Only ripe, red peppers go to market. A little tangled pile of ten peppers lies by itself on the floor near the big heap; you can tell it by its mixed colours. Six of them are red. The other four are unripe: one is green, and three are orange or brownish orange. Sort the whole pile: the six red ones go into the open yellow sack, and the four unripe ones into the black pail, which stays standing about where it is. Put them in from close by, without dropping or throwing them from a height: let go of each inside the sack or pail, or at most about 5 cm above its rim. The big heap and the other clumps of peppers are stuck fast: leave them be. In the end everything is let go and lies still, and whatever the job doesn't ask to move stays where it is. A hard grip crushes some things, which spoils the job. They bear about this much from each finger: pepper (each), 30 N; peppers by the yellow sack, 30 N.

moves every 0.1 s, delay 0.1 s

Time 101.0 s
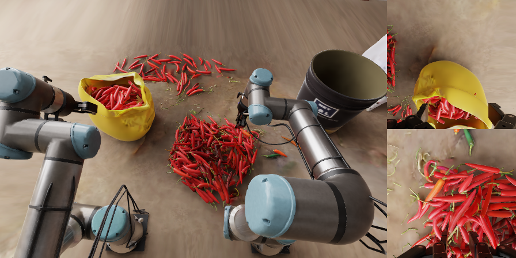C555 R560710400493600506486505401034 L406654370499588548400500500087

R607541465496468494500
R602546467496474495500
R597550468497478496500
R584550472498484497500
R572549475498489498500
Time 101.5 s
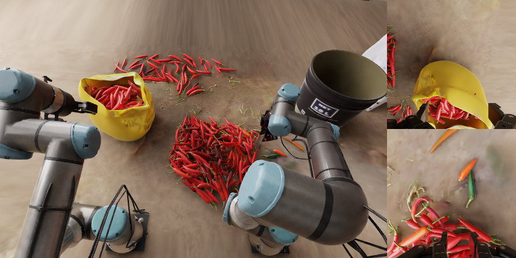C555 R592723390498600501518501402034 L406654370499588548400500500087

R555541481499493499500
R542534485499496499500
R527523490
R516515493
R508508496
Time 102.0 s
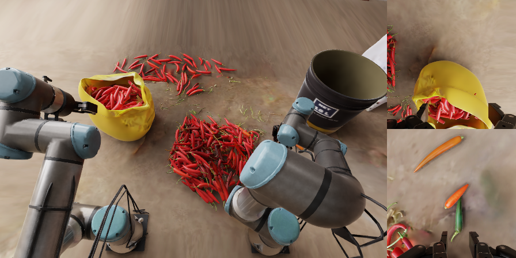C555 R608734385500600500525500403034 L406654370499588548400500500087

R503504497
R501502498
R500502499
hold
hold
hold
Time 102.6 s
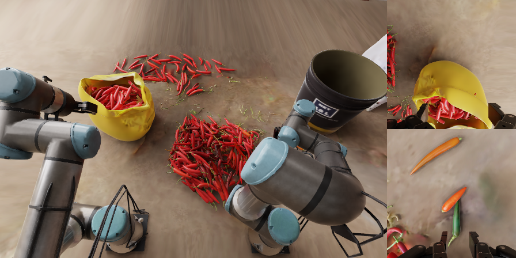C555 R610736384500600500525500403034 L406654370499588548400500500087

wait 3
R500507500
R500515500
R500531500
R500546499500499500500
R500550499
R500549499
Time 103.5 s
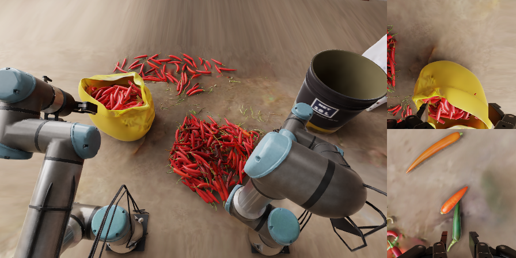C555 R610742384500600500526500403034 L406654370499588548400500500087

R500540499
R500532499
R500522500
R500515500
R500509500
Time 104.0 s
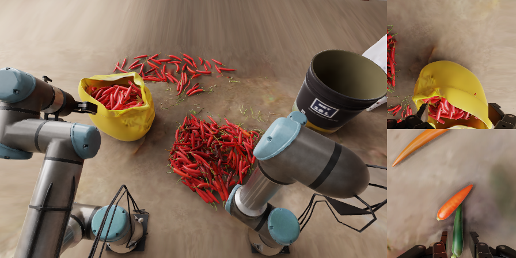C555 R610754384500600500526500403034 L406654370499588548400500500087

R500505500
R500503500500500500481
R500502500500500500481
R500501500500500500481
hold
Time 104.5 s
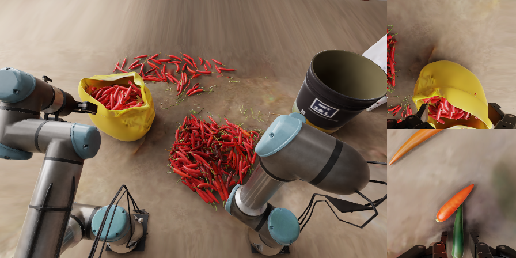C555 R610756384500600500526500403030 L406654370499588548400500500087

R498499498500500500488
R495497497
R492489495
R490481494
R491467495
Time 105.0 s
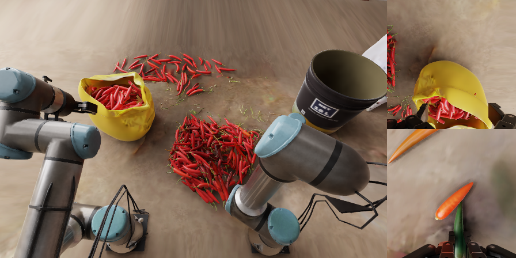C555 R609755383500600499526499404015 L406654370499588548400500500087

R493457496
R496442498
R498431500
R499426500
R499424500
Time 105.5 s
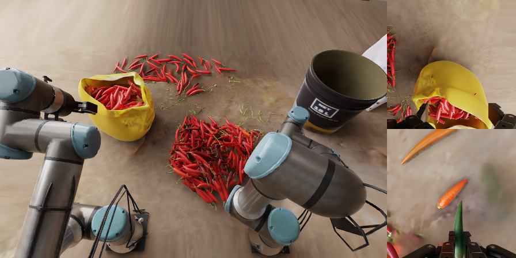C555 R607742382500600499526499404015 L406654370499588548400500500087

R499435500
R499447500
R499464500
R500477500
R500487500
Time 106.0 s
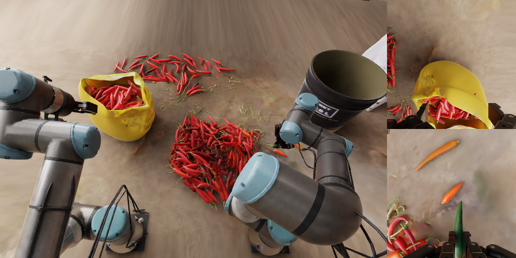C555 R607725382500600499526499404015 L406654370499588548400500500087

R500492500
R500495500
R500497500
R500498500
hold
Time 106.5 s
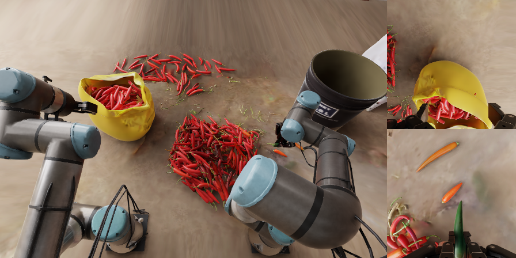C555 R607722382500600499526499404015 L406654370499588548400500500087

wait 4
R505492504
R509484508
R519463516
R528445524
R537428531
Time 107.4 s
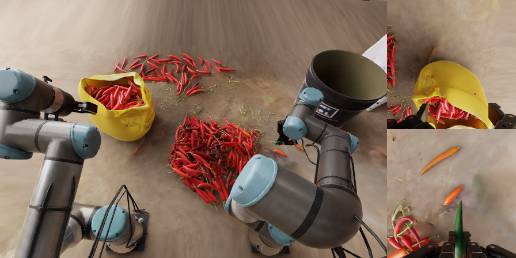C555 R609718384500600500526500403015 L406654370499588548400500500087

R543416536
R546409539
R548405541
R550404543
R552405544
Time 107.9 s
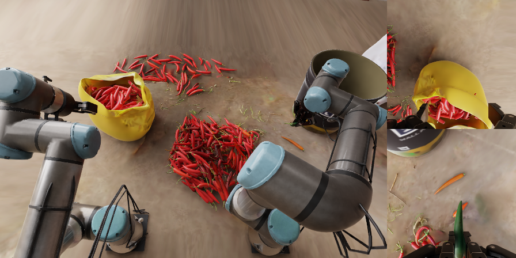C555 R622693395500600500526500403015 L406654370499588548400500500087

R557410548
R561415551
R568426557
R573437562
R579454567
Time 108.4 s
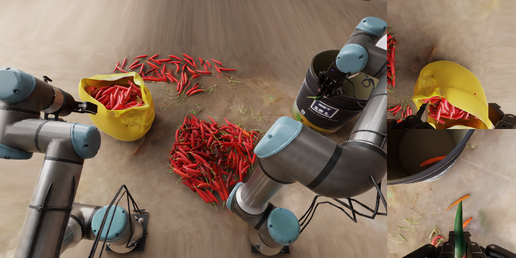C555 R639666409500600500526500403015 L406654370499588548400500500087

R583468571
R586487573
R588501574
R583522570
R577538565
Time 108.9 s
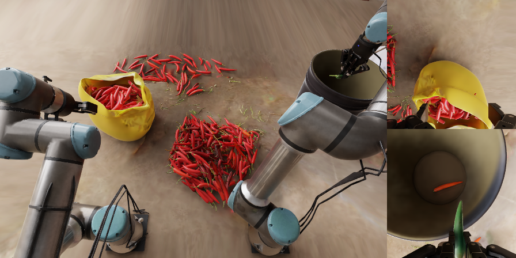C555 R665656431500600500526500403015 L406654370499588548400500500087

R560551551
R545559538
R529554524
R517547515
R509534507
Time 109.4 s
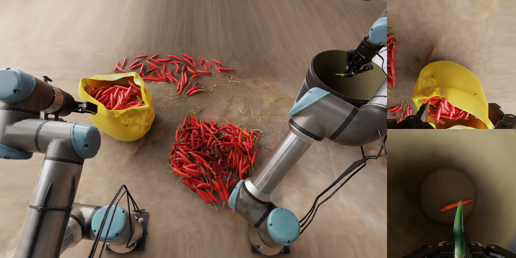C555 R682670445500600500526500403015 L406654370499588548400500500087

R505523504
R502514502
R501508501
R501505500
R501504500
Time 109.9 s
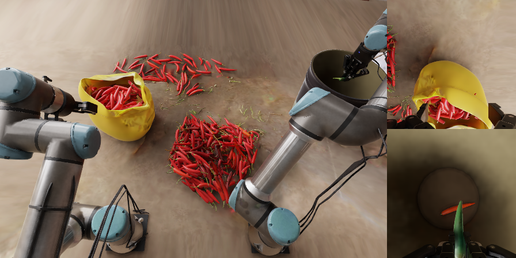C555 R683676446500600500526500403015 L406654370499588548400500500087

R501503500
R501502500
hold
hold
hold
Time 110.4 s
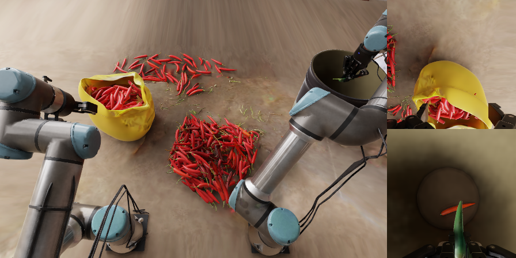C555 R684677446500600499526499404015 L406654370499588548400500500087

hold
hold
R499498500500500500521
R499498500500500500521
R498488498500500500521
R496478496500500500521
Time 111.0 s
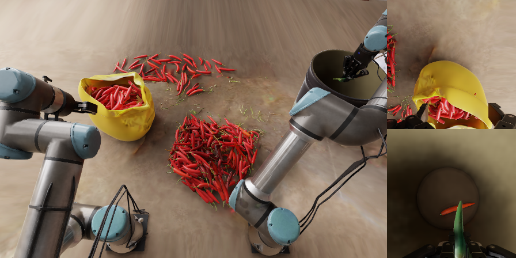C555 R684677446500600499526499404018 L406654370499588548400500500087

R480465481500500500514
R464455467
R444454448500503500500
R429458434500505500500
R419474424500512500500
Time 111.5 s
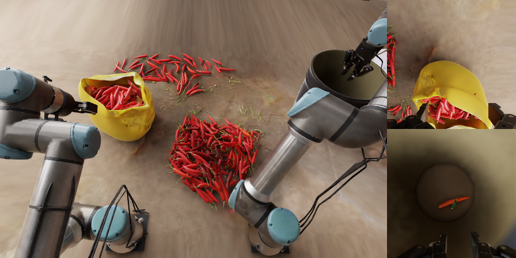C555 R676667439500600499526499403036 L406654370499588548400500500087

R413487419501517500500
R414512419501523500500
R415533421501526500500
R424558429500529500500
R432577436500530500500
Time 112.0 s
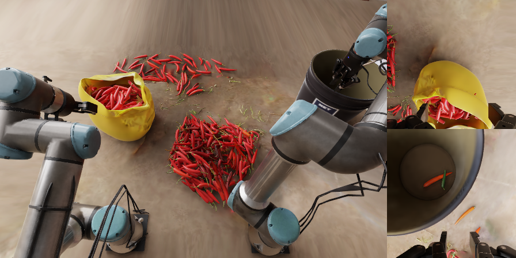C555 R651665417500600500508500400036 L406654370499588548400500500087

R442593446500531500500
R451604453500531500500
R457611459500532500500
R461615463500532500500
R464615466500529500500
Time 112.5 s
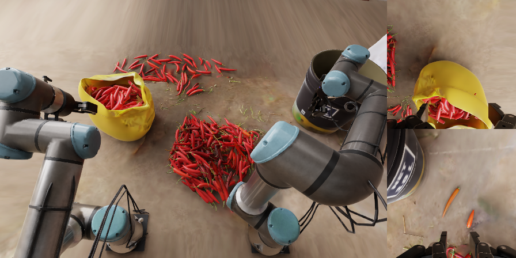C555 R634692401499600500475499403036 L406654370499588548400500500087

R465614467500526500500
R469603471500519500500
R472592474500514500500
R478573479500509500500
R483557483500505500500
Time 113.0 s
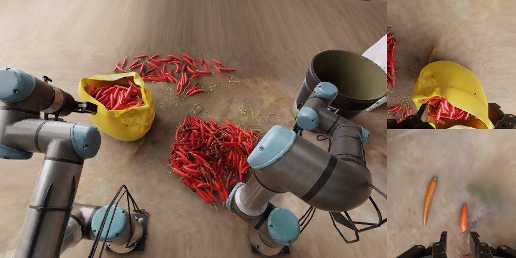C555 R625724393499600500453500412036 L406654370499588548400500500087

R488537489
R492522493
R495512496
R497506497
R498504498
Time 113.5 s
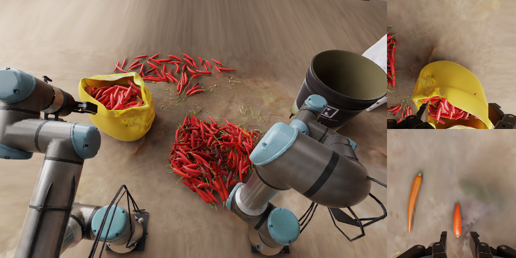C555 R622735389499600500450500414036 L406654370499588548400500500087

R499502499
R499502499
hold
hold
hold
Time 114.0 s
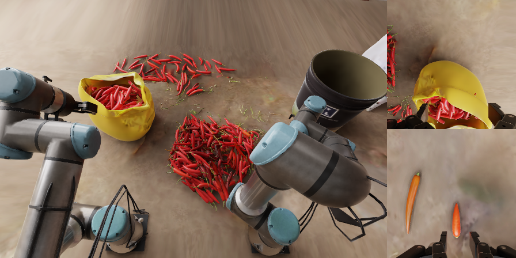C555 R621736389499600500450500414036 L406654370499588548400500500087

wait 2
R501507500
R500515500
R500531500
R500545500
R500550500
R500549500
R500541500
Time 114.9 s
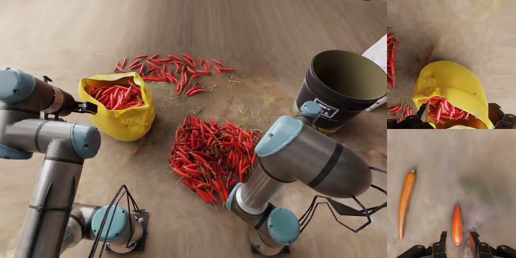C555 R621746389499600500450500414036 L406654370499588548400500500087

R500532499
R500522499
R500514500
R500509500
R500505500
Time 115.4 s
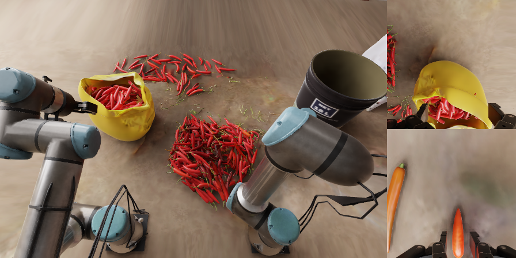C555 R621755389499600500450500414036 L406654370499588548400500500087

R500503500500500500481
R500502500500500500481
R500501500500500500481
hold
R500495500500500500488
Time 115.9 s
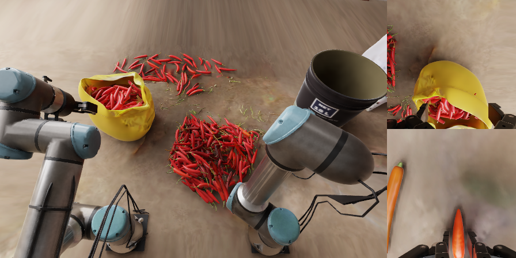C555 R621756389499600500450500414023 L406654370499588548400500500087

R500490500
R500476500
R501463501
R501444501
R501429501
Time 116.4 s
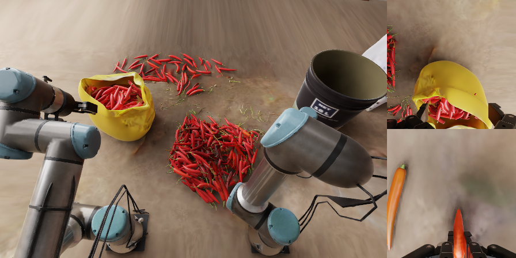C555 R621751389499600500450499414017 L406654370499588548400500500087

R501421500
R501417500
R500428500
R500441500
R500460500
